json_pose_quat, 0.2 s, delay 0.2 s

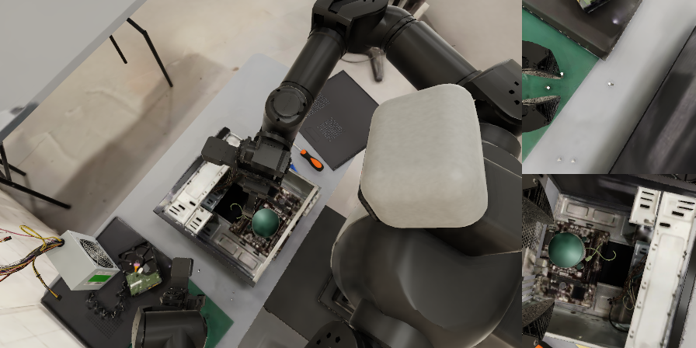R 314 29 254, 8 2 -100, 24 -97 0, 92. L 322 355 37, 7 -13 -99, -87 -50 0, 22. Camera 179 203 985, 20 -29 -93, -82 -57 0
{"right": {"position": [0.314, 0.029, 0.254], "rotation": [0.005, -0.992, -0.122, -0.043], "gripper": 0.092}, "left": {"position": [0.322, 0.355, 0.037], "rotation": [0.037, 0.864, -0.499, 0.062], "gripper": 0.022}}

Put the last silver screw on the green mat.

{"left": {"position": [0.342, 0.325, 0.032], "rotation": [0.036, 0.864, -0.499, 0.063]}}
